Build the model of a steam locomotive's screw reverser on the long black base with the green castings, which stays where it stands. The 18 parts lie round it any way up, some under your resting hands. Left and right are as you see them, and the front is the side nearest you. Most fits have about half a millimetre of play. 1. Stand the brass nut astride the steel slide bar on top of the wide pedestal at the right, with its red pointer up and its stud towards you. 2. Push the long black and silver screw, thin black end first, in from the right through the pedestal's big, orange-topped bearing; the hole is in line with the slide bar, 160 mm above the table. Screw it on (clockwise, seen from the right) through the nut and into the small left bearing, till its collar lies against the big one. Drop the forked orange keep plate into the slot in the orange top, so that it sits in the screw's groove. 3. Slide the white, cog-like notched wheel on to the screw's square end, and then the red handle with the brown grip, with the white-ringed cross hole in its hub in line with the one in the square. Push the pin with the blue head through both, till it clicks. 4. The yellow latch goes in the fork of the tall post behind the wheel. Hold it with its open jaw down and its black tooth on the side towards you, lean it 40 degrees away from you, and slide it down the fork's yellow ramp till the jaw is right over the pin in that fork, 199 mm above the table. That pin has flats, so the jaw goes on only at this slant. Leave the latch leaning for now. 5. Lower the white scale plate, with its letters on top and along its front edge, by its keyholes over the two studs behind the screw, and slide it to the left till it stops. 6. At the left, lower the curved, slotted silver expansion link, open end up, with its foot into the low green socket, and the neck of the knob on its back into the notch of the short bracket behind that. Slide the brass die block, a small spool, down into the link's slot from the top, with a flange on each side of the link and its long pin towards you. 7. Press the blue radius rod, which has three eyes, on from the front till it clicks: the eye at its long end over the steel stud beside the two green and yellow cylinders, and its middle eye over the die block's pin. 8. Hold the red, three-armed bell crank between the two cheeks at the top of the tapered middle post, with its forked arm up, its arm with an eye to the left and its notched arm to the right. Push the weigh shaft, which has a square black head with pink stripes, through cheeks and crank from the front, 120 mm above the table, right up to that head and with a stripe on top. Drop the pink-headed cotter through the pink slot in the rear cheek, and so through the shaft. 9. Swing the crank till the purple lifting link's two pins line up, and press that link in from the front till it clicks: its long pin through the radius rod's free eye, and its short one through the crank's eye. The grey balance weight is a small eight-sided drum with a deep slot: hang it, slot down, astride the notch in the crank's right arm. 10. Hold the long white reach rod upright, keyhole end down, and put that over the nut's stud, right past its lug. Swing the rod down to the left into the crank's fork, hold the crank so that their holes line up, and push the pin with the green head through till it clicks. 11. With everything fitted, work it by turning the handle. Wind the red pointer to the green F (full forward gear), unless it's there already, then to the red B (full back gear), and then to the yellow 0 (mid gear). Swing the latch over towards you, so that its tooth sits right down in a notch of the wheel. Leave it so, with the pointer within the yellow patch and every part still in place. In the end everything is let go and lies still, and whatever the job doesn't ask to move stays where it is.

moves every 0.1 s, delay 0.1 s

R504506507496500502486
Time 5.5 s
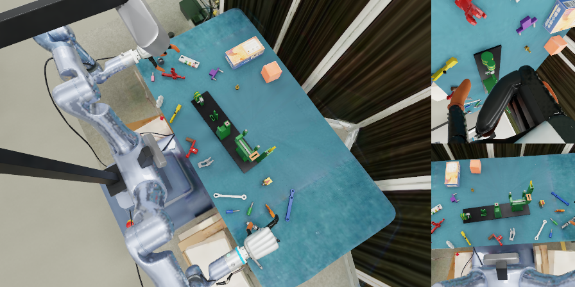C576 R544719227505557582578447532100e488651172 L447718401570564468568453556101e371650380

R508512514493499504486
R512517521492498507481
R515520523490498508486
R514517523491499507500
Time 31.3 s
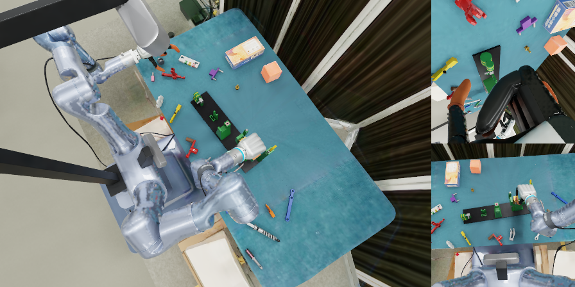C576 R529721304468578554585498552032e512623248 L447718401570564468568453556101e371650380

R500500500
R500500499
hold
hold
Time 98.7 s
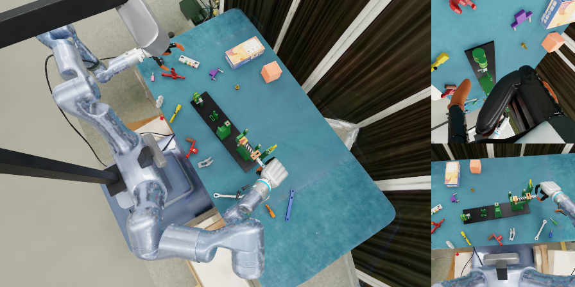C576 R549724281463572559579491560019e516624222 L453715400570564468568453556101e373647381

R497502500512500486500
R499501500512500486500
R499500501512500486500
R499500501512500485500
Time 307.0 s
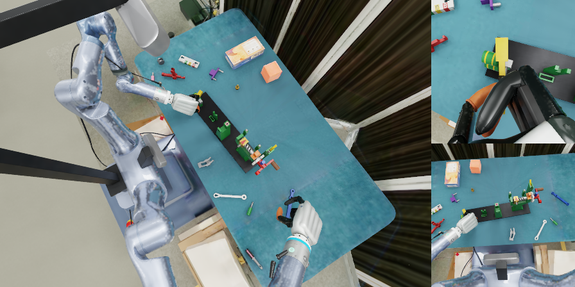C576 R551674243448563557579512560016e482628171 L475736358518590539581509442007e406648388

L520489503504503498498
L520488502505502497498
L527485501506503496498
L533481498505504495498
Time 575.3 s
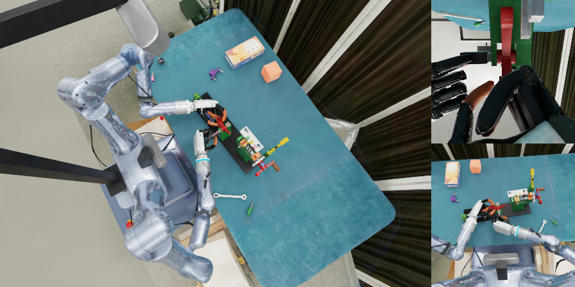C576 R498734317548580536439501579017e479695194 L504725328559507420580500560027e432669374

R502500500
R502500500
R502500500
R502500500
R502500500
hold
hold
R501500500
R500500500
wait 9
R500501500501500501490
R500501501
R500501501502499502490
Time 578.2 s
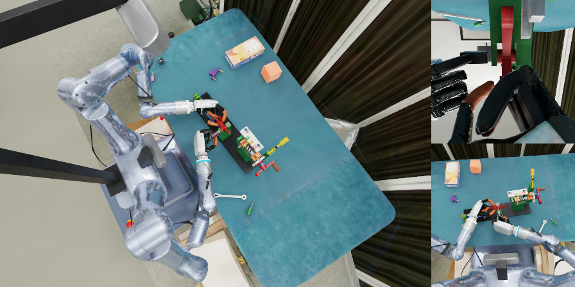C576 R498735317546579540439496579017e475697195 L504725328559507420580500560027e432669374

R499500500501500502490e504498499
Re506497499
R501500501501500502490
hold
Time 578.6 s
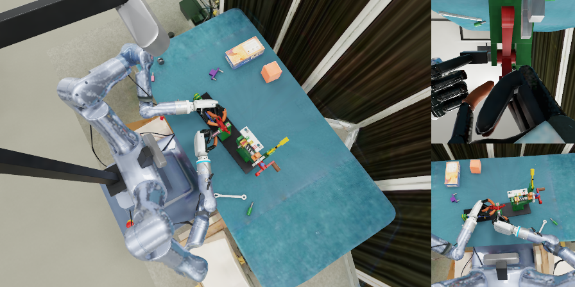C576 R498735317545579541439494579017e475697195 L504725328559507420580500560027e432669374

hold
R500500500
hold
R499500499
hold
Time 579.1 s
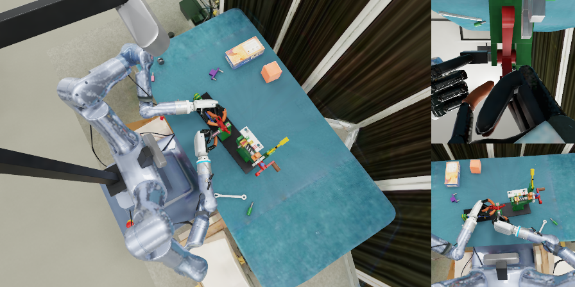C576 R498735317545579541439493579017e475698195 L504725328559507420580500560027e432669374

hold
R501500501
hold
hold
hold
R500500500
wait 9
R500501500499500499490
hold
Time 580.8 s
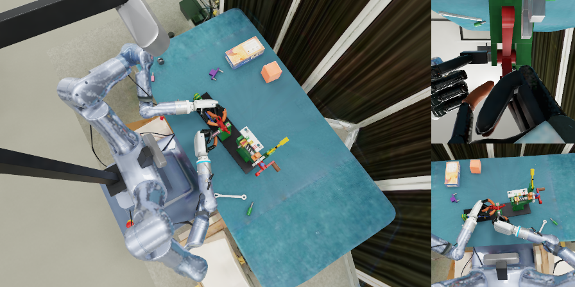C576 R498735317544580541439493579017e475698195 L504725328559507420580500560027e432669374

hold
R499501500499500499490
R499501499
R499502499
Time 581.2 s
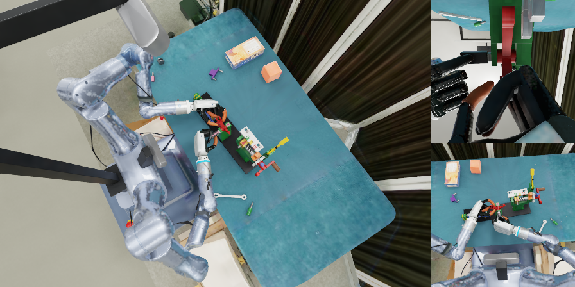C576 R498735317545579541439494579017e476697195 L504725328559507420580500560027e432669374

R499502499e506497499
R499502500e506497499
R501502501
hold
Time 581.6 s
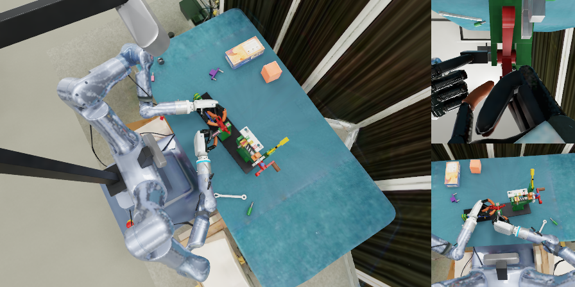C576 R498735317546579541439494579017e477697195 L504725328559507420580500560027e432669374

R499501500
R499501499
R498502499
R498501499
R500501500
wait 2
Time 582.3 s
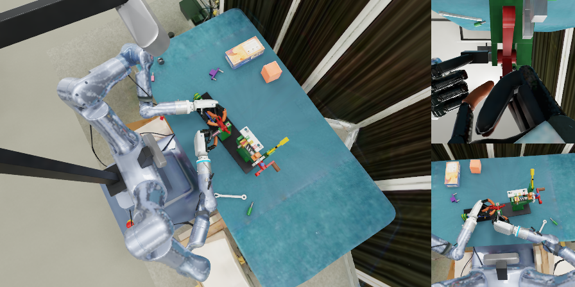C576 R498735317545579541439494579017e477697195 L504725328559507420580500560027e432669374

hold
R499502499
R500500500
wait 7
R500500500500500500514
hold
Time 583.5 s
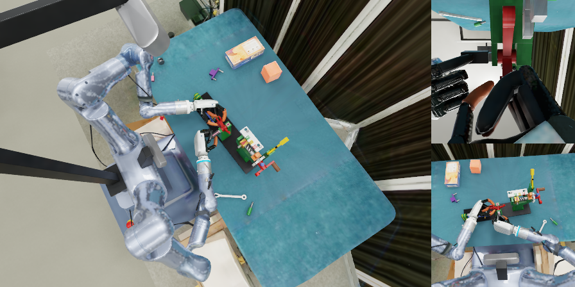C576 R498735317545579540439494579017e478696195 L504725328559507420580500560027e432669374

R500500500500500500496
R498501500500500500492
R498501500
hold
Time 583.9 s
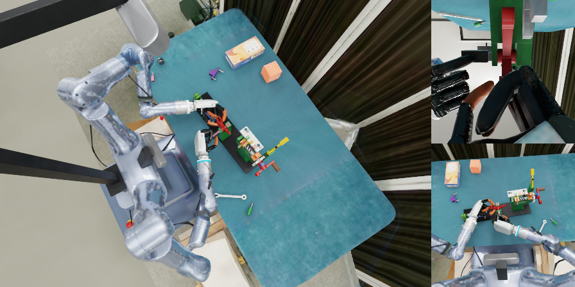C576 R498734317546579540440494579018e478697195 L504725328559507420580500560027e432669374

R498501500
R498501500
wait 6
R500500500
R501500501
R502500501
R503500502
R503500502
R504500502
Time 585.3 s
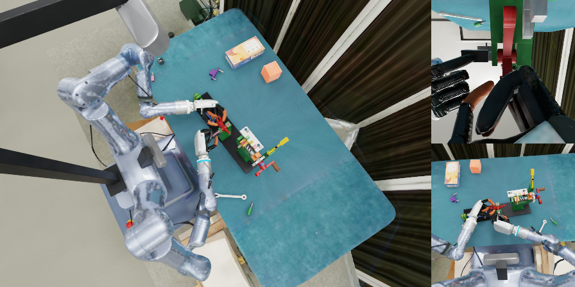C576 R498735318546579541439494579018e478697195 L504725328559507420580500560027e432669374

R500500500
hold
hold
hold
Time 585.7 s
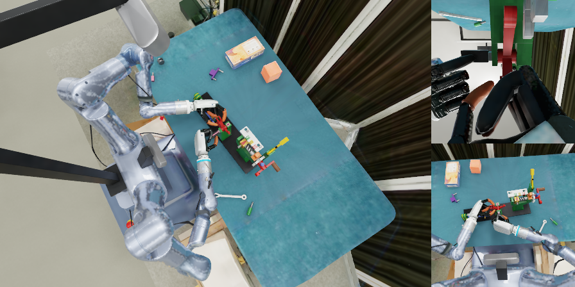C576 R498735318545579540439494579018e478697196 L504725328559507420580500560027e432669374

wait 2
R503499500
R504499501
R505500502
R504500502
R502500503
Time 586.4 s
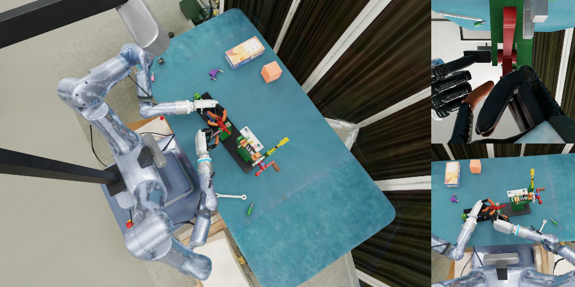C576 R499734318546579540439495579018e479697196 L504725328559507420580500560027e432669374

R503500503
R504499503
R503499501
R502499499
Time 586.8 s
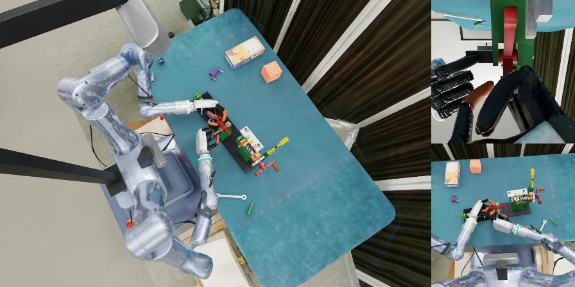C576 R500734319545579540439494579018e479697197 L504725328559507420580500560027e432669374

R502499498
R502499498
R503500499
R505501500
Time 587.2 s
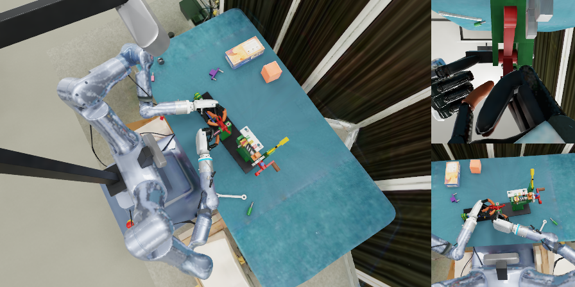C576 R500734319545579540439494579018e480697197 L504725329560507420580500560027e432669374

R506501502e508498502
R505501502e508498502
R504501500
R502501499
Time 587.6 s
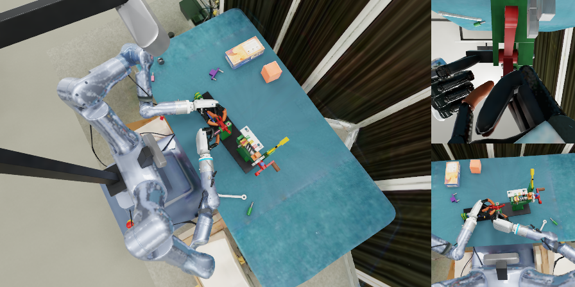C576 R500734319545579541439494579018e481696197 L504725329560507420580500560027e432669374

R501501499
hold
R502501500
R504500502
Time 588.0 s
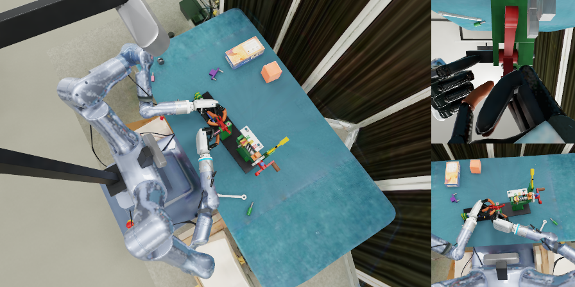C576 R500734319545579541439494579018e481696197 L504725329560507420580500560027e432669374

R504500501
R504500499
R502500498
R502500499
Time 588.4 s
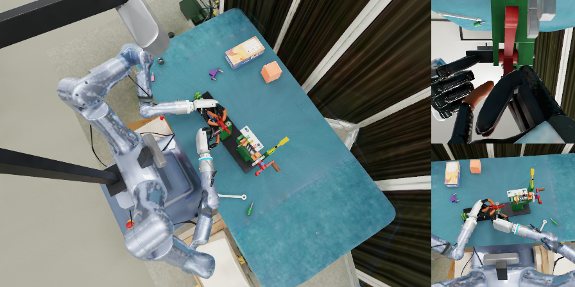C576 R500734320545579541439494579018e481696197 L504725329560507420580500560027e432669374

R502500499
R503500500
R505500501
R506500502
R500500500
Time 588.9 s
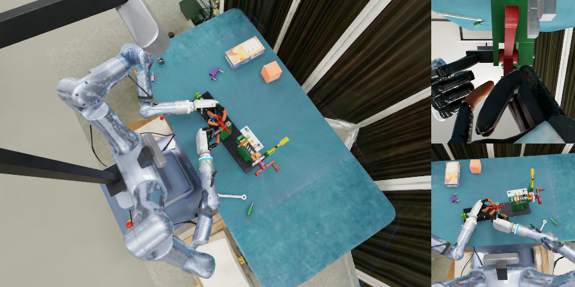C576 R500734320545579541439494579018e481696197 L504725329560507420580500560027e432669374

R500500500500500500500
hold
hold
hold
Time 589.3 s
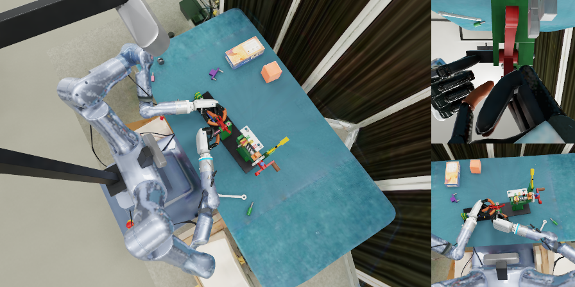C576 R500734320545579541439494579018e481696197 L504725329560507420580500560027e432669374

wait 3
R501500500500500500512
R501500500500500500512
R500500500500500500505
hold
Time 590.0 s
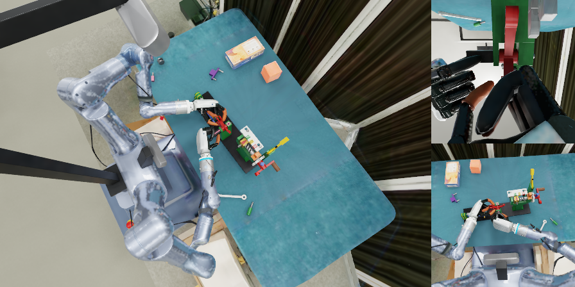C576 R500734320545579541439494579020e482696197 L504725329560507420580500560027e432669374

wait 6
L499498501
L499495502
L499494503
L500500500
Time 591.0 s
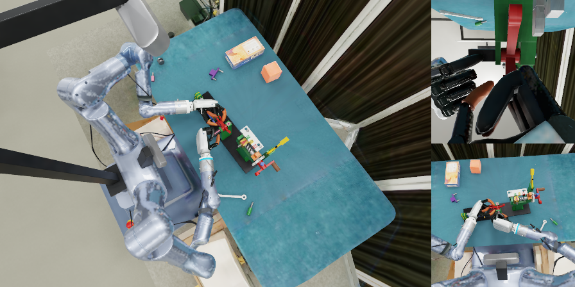C576 R500734320545579541439494579020e482696197 L503724328559507420581501559028e432669374

L500500500500500500500
hold
hold
hold
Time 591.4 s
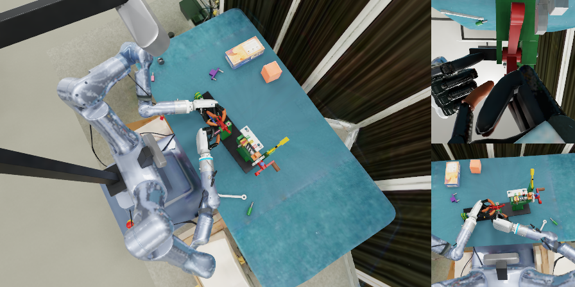C576 R500734320545579541439494579020e482696197 L503724328559507419581501559028e432668375

hold
L501499502
L503498504
L504498505
L504498506
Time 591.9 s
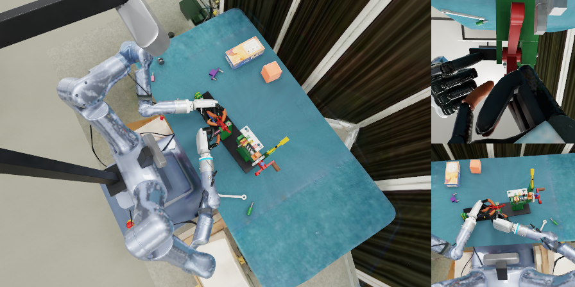C576 R500734320545579541439494579020e482696197 L503724328558507419581502559028e432668375

L502496506
L501494507
L501493506
L501492506
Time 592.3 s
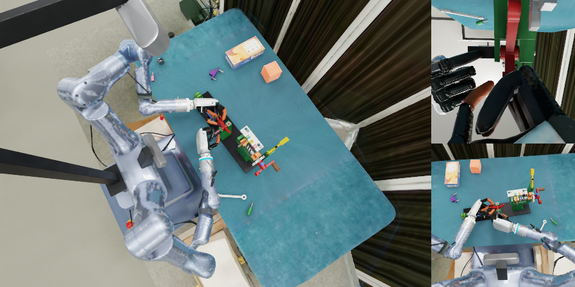C576 R500734320545579541439494579020e482696197 L503723329558508419581502558028e432666376

L500492506
L500493507
L500493506
L500492506
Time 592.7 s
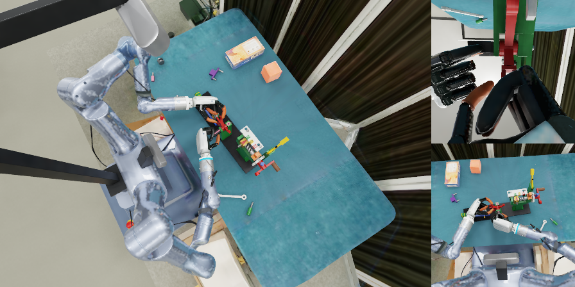C576 R500734320545579541439494579020e482696197 L503721331558508419581502559028e431664377

L500492506
L499492506
L499492505
L500492506
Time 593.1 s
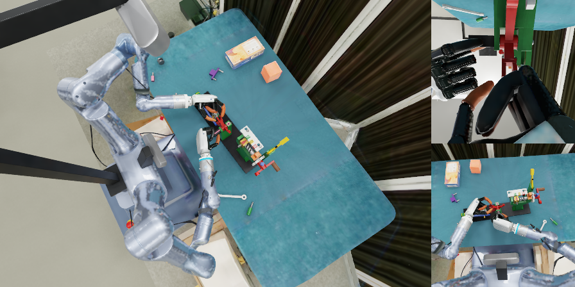C576 R500734320545579541439494579020e482696197 L502719332558508419581502558028e431662378

L500492506
L499492506
L499492506
L500492506
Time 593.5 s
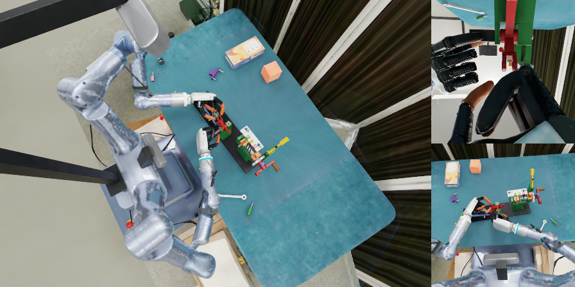C576 R500734320545579541439494579020e482696197 L501717333558508419581502558028e430659379

L501494505
L501496503
L501497502
L501497503
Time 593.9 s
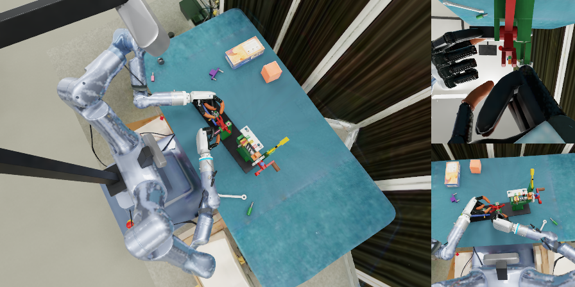C576 R500734320545579541439494579020e482696197 L501716334558508419581502559028e430658380

L502497503
L502498503
L501498502
L501498502
L502498503
L502498502
L502498502
L501498503
L501497502
L502497502
L502498503
L502498503
L502498503
L502498503
L502498503
L501498502
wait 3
